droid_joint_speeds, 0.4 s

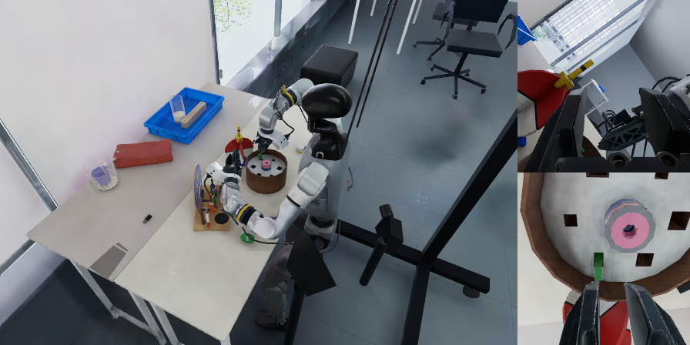R joints -101 -65 86 -23 3 -10 78, 243 -90 133, 13 -2 -99, 23 97 1, 17. L joints -30 38 -15 6 -97 40 -36, 316 28 188, 36 -89 27, -58 1 81, 38. Camera -102 813 966, 26 -66 -70, -93 -38 1

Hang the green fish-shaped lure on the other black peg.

[-0.03, -0.02, 0.07, 0.03, -0.01, -0.07, -0.01, 0.79, 0.01, -0.16, 0.18, 0.03, 0.11, 0.17, 0.00, 0.52]
